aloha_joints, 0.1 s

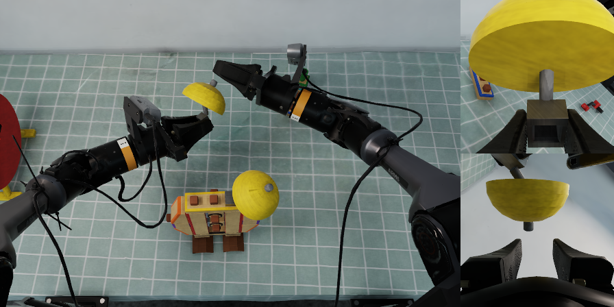R joints 19 104 -62 -56 -57 104, 398 10 280, 43 90 4, -43 16 89, 36. L joints -15 90 -38 61 -56 -74, 328 53 215, 48 -86 -17, -67 -49 56, 22. Camera -7 -3 852, 40 0 -92, 1 -100 0
[-0.262, 1.567, -0.657, 1.073, -0.985, -1.296, 0.22, 0.338, 1.808, -1.078, -0.979, -0.986, 1.811, 0.36]

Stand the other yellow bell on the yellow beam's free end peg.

[-0.264, 1.558, -0.664, 1.062, -0.994, -1.294, 0.00, 0.342, 1.810, -1.079, -0.978, -0.976, 1.812, 0.37]
